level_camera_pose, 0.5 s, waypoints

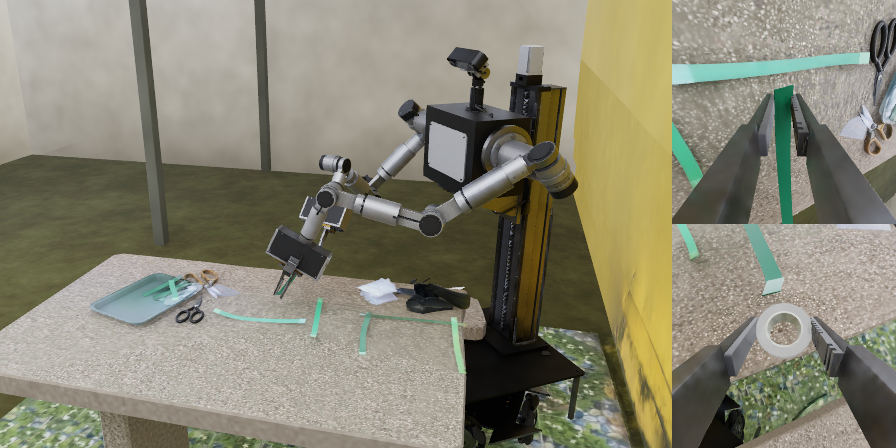R -80 768 1847, -35 79 -51, -82 0 57, 41. L -155 773 1566, -42 90 6, -87 -42 26, 13. Camera 851, 0 34 94, 100 0 0
R480692712465579449418500557041 L461693642458590506413458526013

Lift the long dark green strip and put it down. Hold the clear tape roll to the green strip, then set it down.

R479692711464579450419499558035 L461693642458590506413458525006
